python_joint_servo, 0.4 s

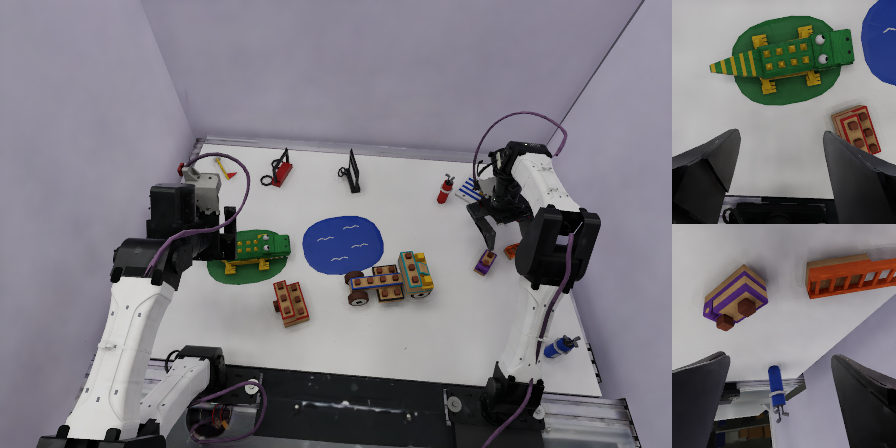R joints -3 132 118 -82 14 -23, 391 -372 102, -10 -24 -97, 34 -92 19, 85. L joints 0 51 59 -53 0 -1, 235 310 232, 70 1 -72, 3 -100 1, 73. Camera -135 50 882, 56 2 -83, 7 -100 3
right.servo_j([-0.046, 2.297, 2.065, -1.431, 0.250, -0.404])
right.gripper.move(0.085)
left.servo_j([-0.003, 0.891, 1.023, -0.921, -0.003, -0.017])
left.gripper.move(0.073)

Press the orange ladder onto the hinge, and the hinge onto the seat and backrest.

right.servo_j([-0.119, 2.274, 2.103, -1.442, 0.208, -0.105])
left.servo_j([-0.001, 0.891, 1.014, -0.907, 0.000, 0.006])
left.gripper.move(0.074)
